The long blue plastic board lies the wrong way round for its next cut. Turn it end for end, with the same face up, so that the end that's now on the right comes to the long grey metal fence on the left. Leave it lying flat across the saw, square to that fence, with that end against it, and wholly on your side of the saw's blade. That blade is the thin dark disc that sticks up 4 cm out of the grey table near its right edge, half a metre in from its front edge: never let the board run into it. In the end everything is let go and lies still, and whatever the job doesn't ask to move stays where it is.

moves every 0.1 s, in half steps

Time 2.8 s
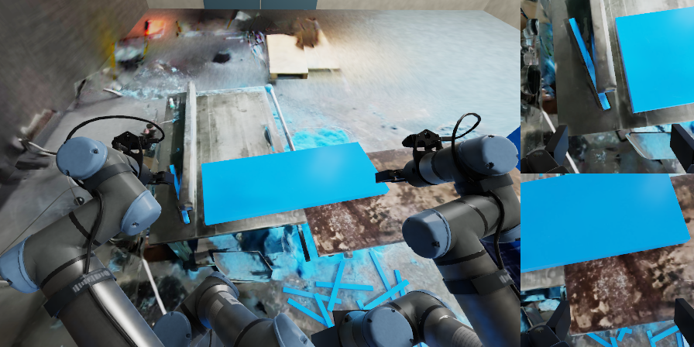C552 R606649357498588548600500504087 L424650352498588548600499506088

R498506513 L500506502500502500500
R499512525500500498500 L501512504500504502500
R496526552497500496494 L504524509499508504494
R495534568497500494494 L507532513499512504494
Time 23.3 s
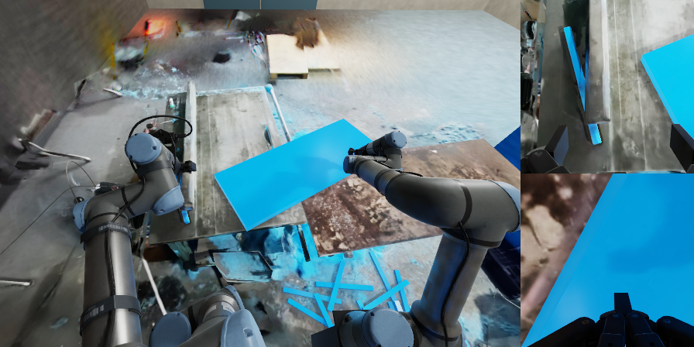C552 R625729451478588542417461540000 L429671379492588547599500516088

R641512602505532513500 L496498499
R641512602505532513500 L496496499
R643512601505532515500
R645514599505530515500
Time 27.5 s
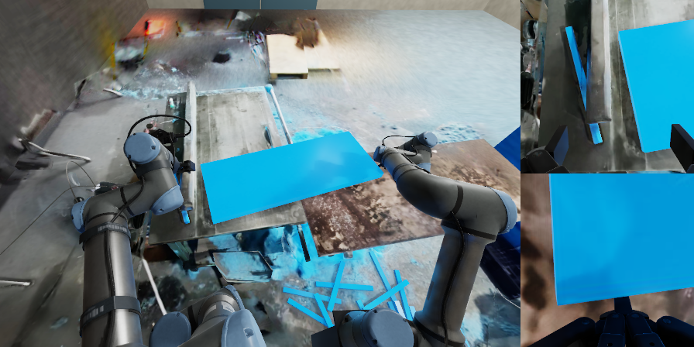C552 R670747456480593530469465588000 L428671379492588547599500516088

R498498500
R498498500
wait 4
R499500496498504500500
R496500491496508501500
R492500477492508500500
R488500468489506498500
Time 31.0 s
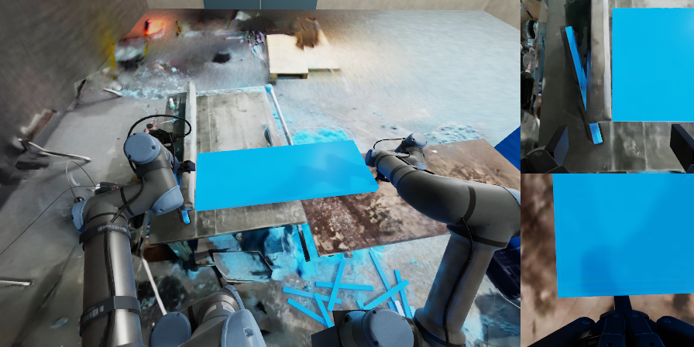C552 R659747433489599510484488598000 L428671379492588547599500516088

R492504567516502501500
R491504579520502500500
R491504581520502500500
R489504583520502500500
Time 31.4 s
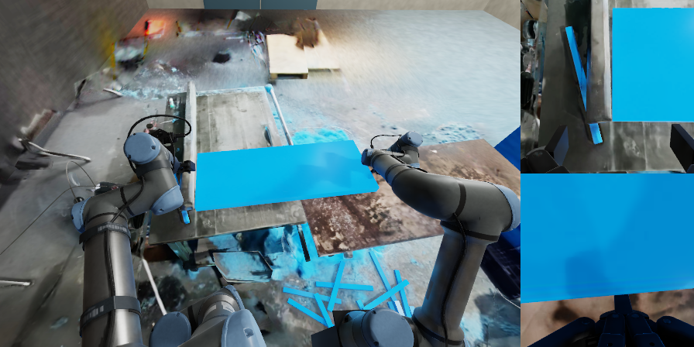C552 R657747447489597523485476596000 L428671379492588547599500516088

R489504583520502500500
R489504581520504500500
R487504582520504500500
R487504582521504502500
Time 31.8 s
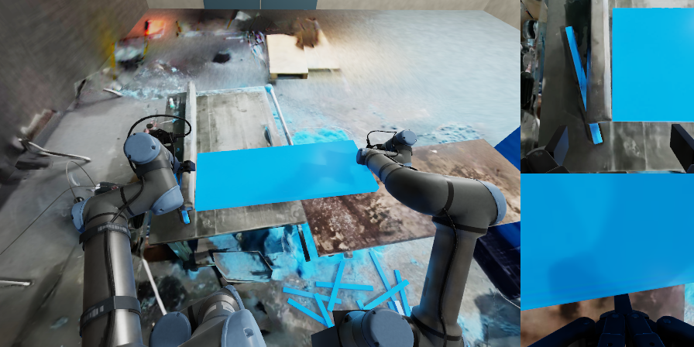C552 R655746463490593536487463592000 L428671379492588547599500516088

R487504580520502500500
R489506571518502501500
R490506565516502499500
R488506553512500500500
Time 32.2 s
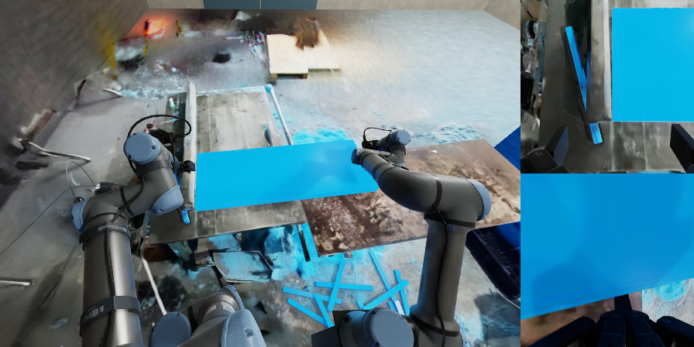C552 R652746476490588547488452587000 L428671379492588547599500516088

R486504543510498500500
R485506529506496501500
R485506519
R492506510
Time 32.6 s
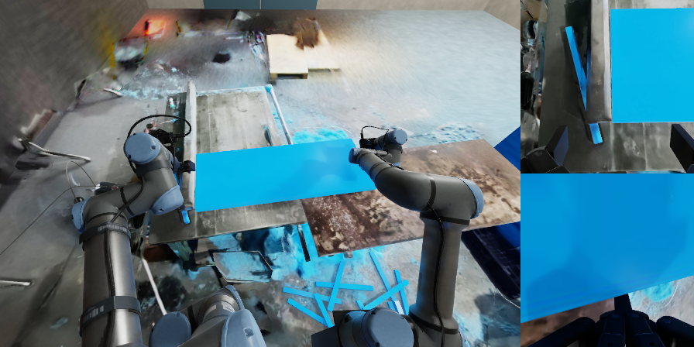C552 R651746481490586551487448585000 L428671379492588547599500516088

R494506503
R494508501
R496508499
R496506499
R496506499
R496508499
R496508499
R496506499
R496506499
R496508499
R496508499
R496506499
R496506499 L507508515
R496506499 L511514528498500498500
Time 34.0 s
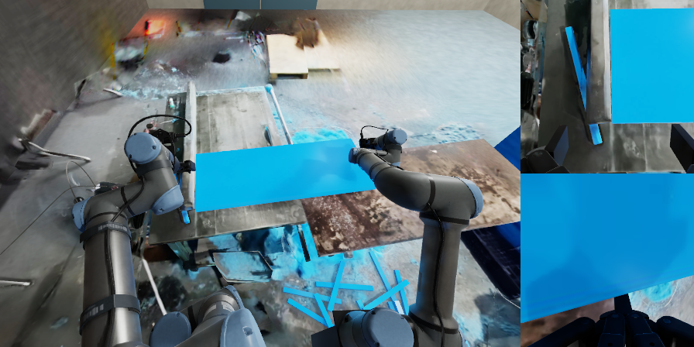C552 R651746481490586551487448585000 L429672380492588547599500516088

R496508499 L522522551497500496495
R496508499 L526526562497500494495
R496506499 L540540592497502493489
R496506499 L548550613497502493494
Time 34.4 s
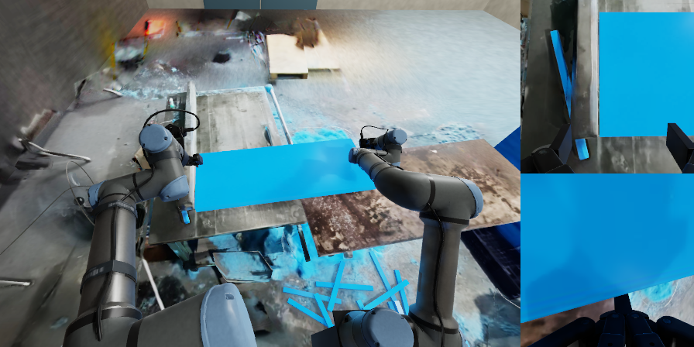C552 R651746481490586551487448585000 L434678394495589545599497516080

R496508499 L555560630494502491487
R496508499 L555562632494502491492
R496506499 L556564636492504489484
R496506499 L558564636494504489491
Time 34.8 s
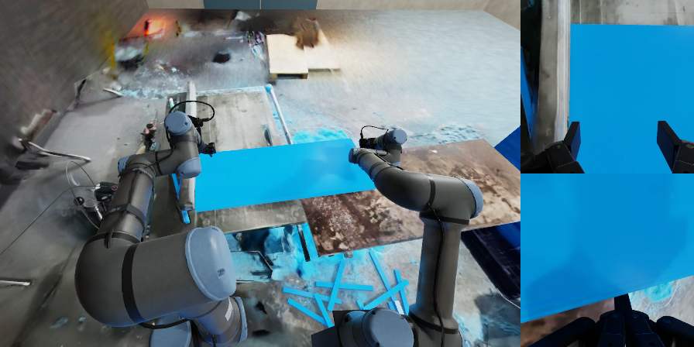C552 R651746481490586551487448585000 L444689418502591542599492514064

R496508499 L558566634492502487482
R496508499 L558566634492502487491
R496506499 L558568634491504485480
R496506499 L557570632491504485489
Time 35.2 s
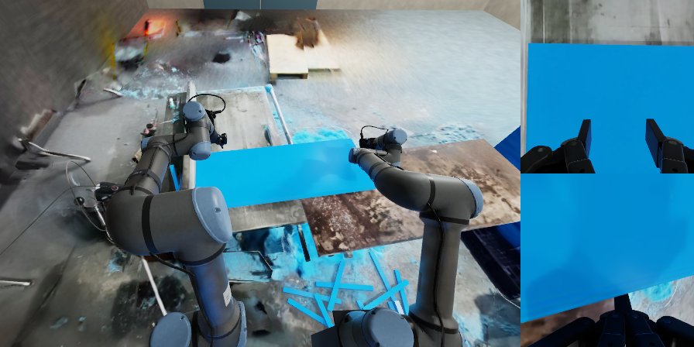C552 R651746481490586551487448585000 L454701443510592537598484513045

R496508499 L557572630489504484476
R496508499 L557572630488504482486
R496506499 L559576629488506478470
R496506499 L559580627485506476482
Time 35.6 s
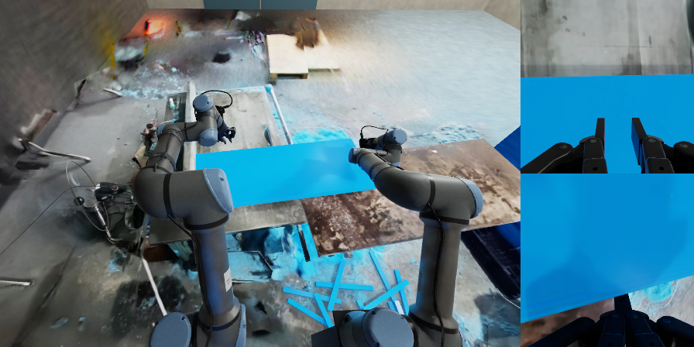C552 R651746481490586551487448585000 L464714468522593529596473512018

R498508490 L556588622480506471475
R499508482 L554594616477508466490
R504506465 L543594588476510458492
R500500500 L500500500500500500500
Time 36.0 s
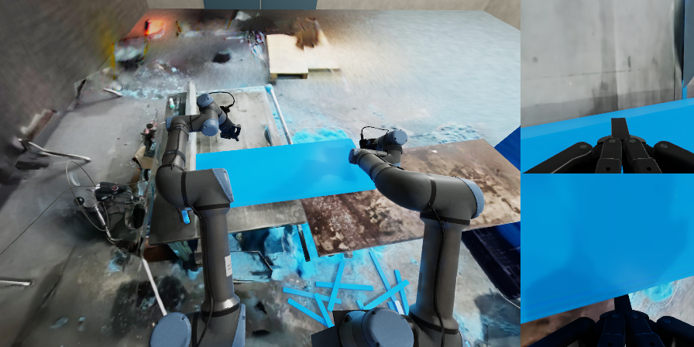C552 R651746479490586550487449585000 L473730486542589516589456512001

R500500500 L500500500500500500500
R494500532 L502480498503498506500
R498510502 L513514526496504491500
R499504506 L501504496
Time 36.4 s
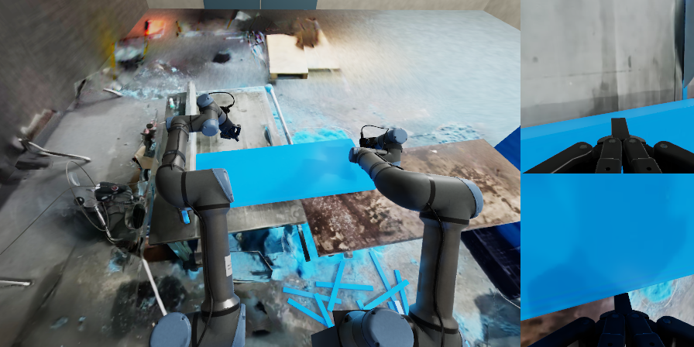C552 R651745482489586551487448585000 L473729486541590517589457512001

R500506498
R500506498
R500506498
R500506498
R500506498
R500506500
R500506500
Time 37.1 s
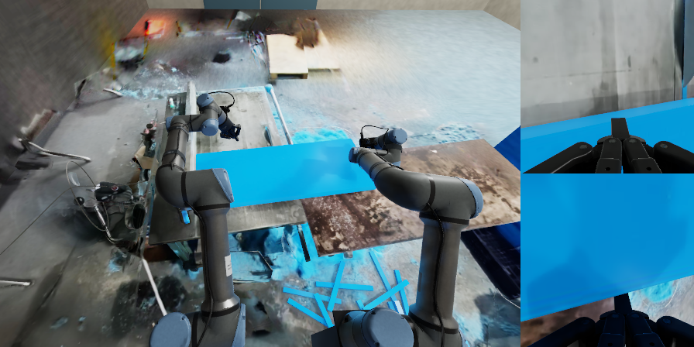C552 R651746482489586550487449585000 L473729486541590516589457512001

R500504500
hold
hold
R503502495498500498500 L501512506
R508502490494500499500 L504522509500500498500
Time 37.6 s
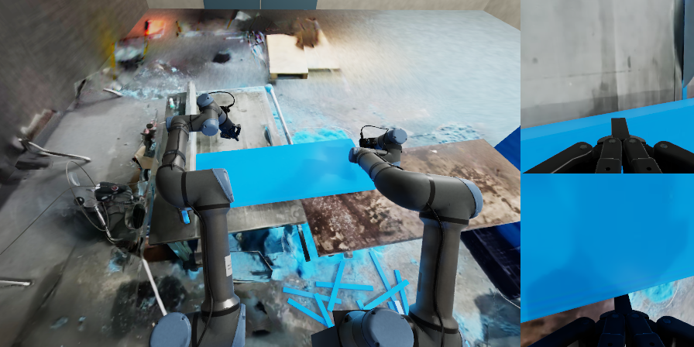C552 R651747481490586549487450585000 L473729486541590516589457512001

R517502462484500501500 L507554513494500491500
R523496439478500502500 L509574515489502484500
R526494412476498501500 L504578509486504480500
R522496402478498500500 L500566502488504480500
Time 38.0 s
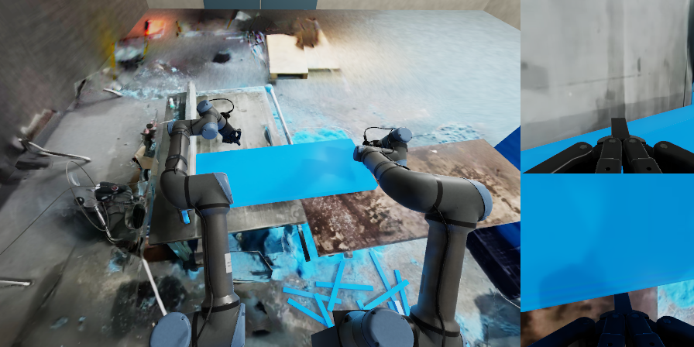C552 R654748469488592537486462591000 L474741489550586510585449513001

R519496405480498500500 L501546494491502485500
R516496412482500501500 L500534492494500491500
R513494426484500501500 L500520488
R510494435486500501500 L499514486
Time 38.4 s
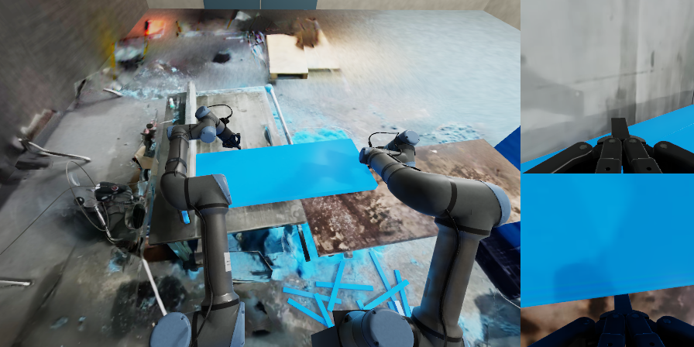C552 R656748453487596525486473595000 L475747487554584507582445515001

R508494446488498500500 L501502482
R508494448490498500500 L502496477
R511492451 L504498465
R511492453 L506496456
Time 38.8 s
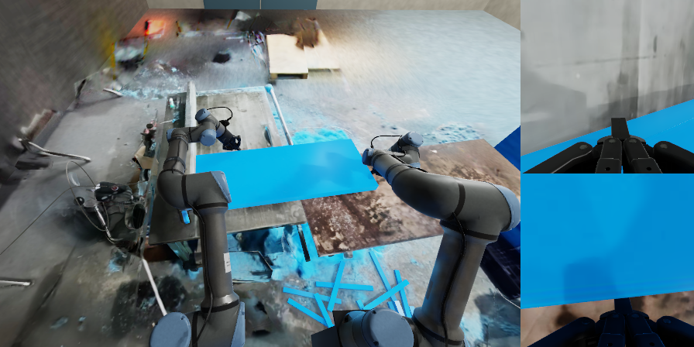C552 R657748443486597519485479597000 L476747482554584507582445515001

R511494453 L507498452
R510494455 L508496454
R509492470 L504488477
R505492485 L500476498
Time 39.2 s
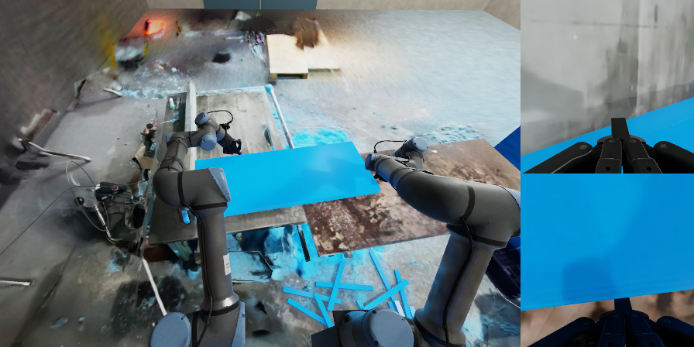C552 R658748436487597519485479597000 L477746475554584507582445515001

R504492497 L494442509
R504494499 L490420500
R504494501 L481388473500500500540
R504494501 L472374450502500500540
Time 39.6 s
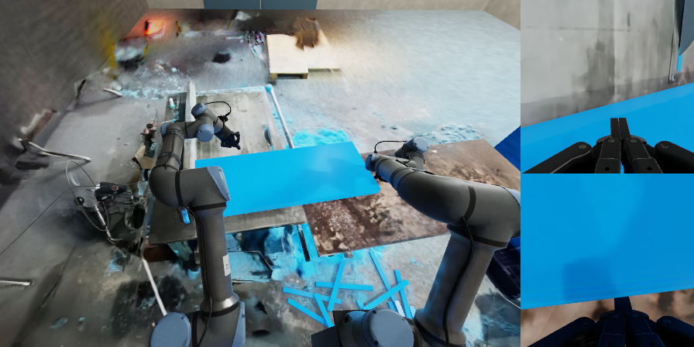C552 R658748436487597519485479597000 L475731473555584507582445515008

R502494502 L465376421500500500540
R500496502 L461388410500500500540
L461414410500500500540
L462432420502500500540
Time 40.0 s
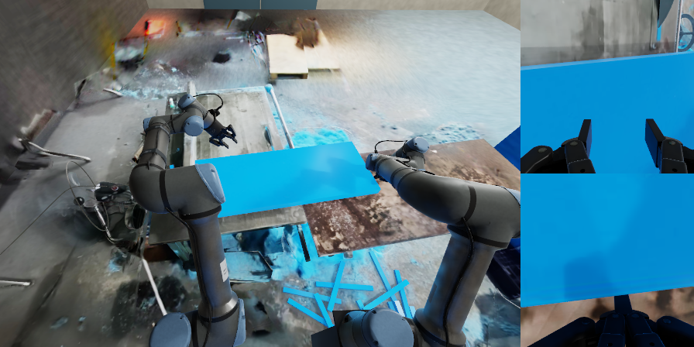C552 R659748436487597519485479597000 L468712458555583507582445515056

L473460442500500500539
L480472461500500500527
L491490483500500500515
L495494493
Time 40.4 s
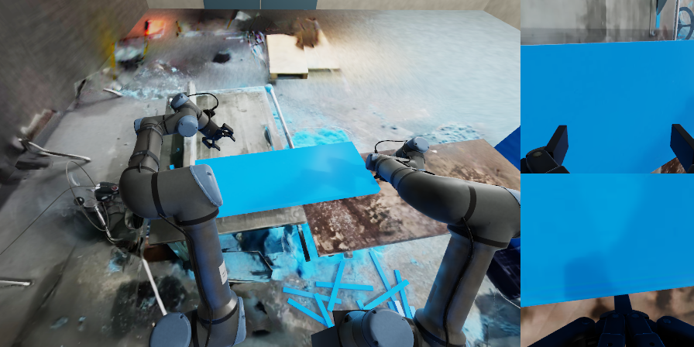C552 R659748436487597519485479597000 L465707451555583507582445515088

hold
hold
R508494500
R514486499
R525464491500500500523
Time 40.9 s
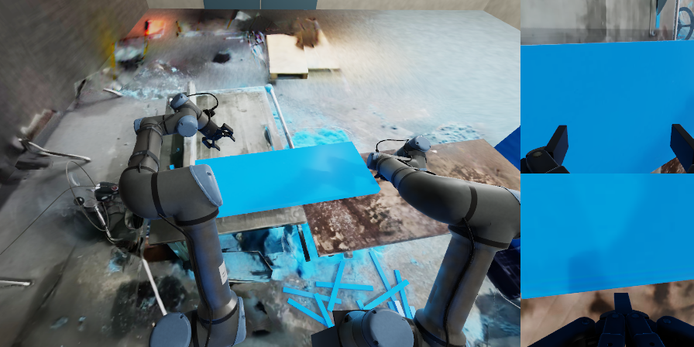C552 R660746436487597520485479597001 L465707451555583507582445515088

R532446484500500500523
R535416469500500500540
R531398460500500500540
R525386448500500500540
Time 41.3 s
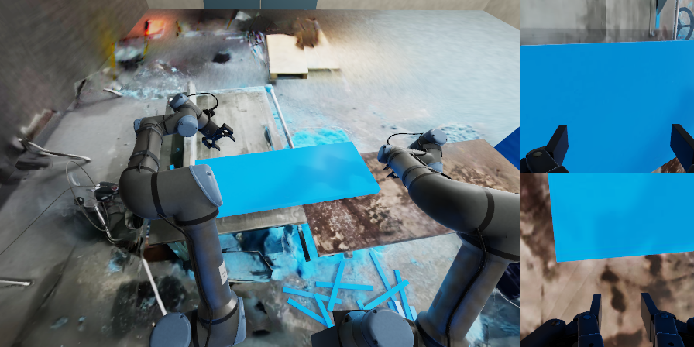C552 R666730431487597520485478597042 L465707451555583507582445515088

R520388445498500500540
R515404448498500500539
R510420457500500500527
R505450473500500500516
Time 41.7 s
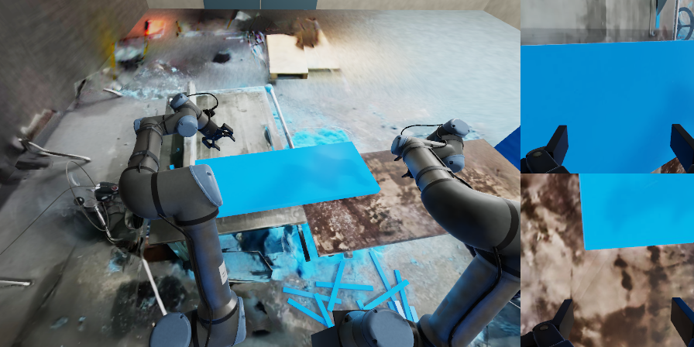C552 R669713422488597520485479597085 L465707451555583507582445515088

R502468479
R500490490
R501496496
hold
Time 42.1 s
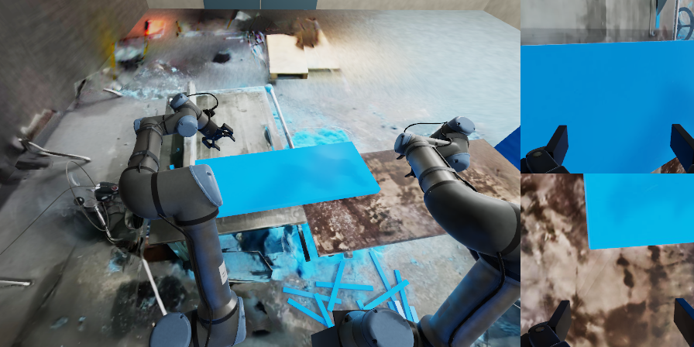C552 R669710421488597519485479597087 L465707451555583507582445515088

hold
hold
hold
hold
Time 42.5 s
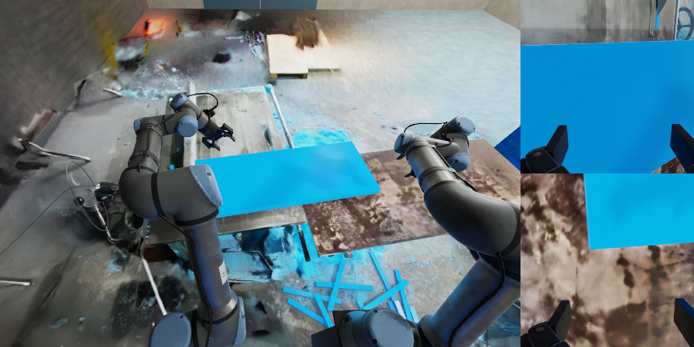C552 R669710420487597519485479597087 L465707451555583507582445515088

hold
hold
hold
hold
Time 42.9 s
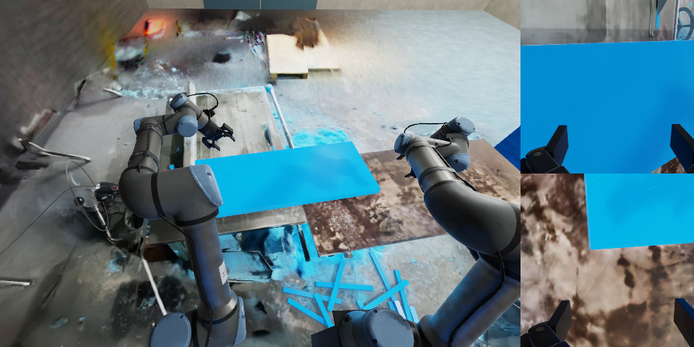C552 R669710420487597519485479597087 L465707451555583507582445515088

hold
hold
hold
hold
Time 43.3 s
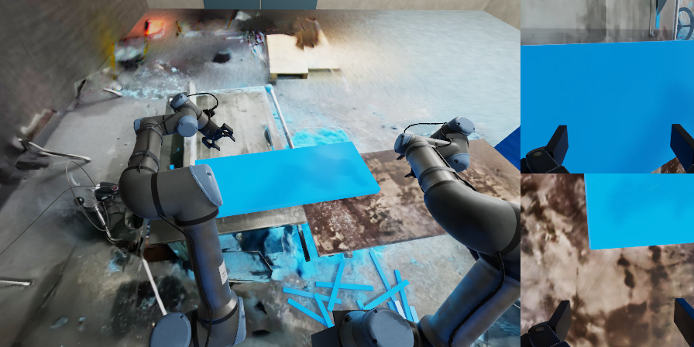C552 R669710420487597519485479597087 L465707451555583507582445515088

done
